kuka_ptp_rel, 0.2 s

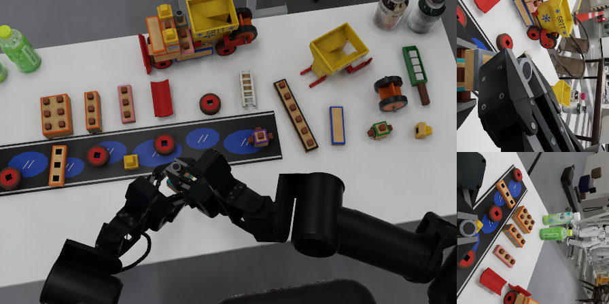R joints -23 -25 56 -119 -51 41 -29, 411 106 202, 63 62 -46, 67 -74 -7, 18. L joints 13 32 -16 -117 13 25 -23, 415 104 129, 62 -66 -42, -74 -67 -3, 54. Camera 140 51 1113, 30 -5 -95, -16 -99 0

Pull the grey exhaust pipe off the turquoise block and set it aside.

R: PTP_REL {A1 -0.02, A2 0.02, A3 -0.03, A4 -0.08, A5 -0.22, A6 0.44, A7 -0.20}
R: GRIP(0.0)
L: PTP_REL {A1 -0.07, A2 0.01, A3 0.05, A4 0.40, A5 0.06, A6 -0.79, A7 -0.30}
L: GRIP(12.5)
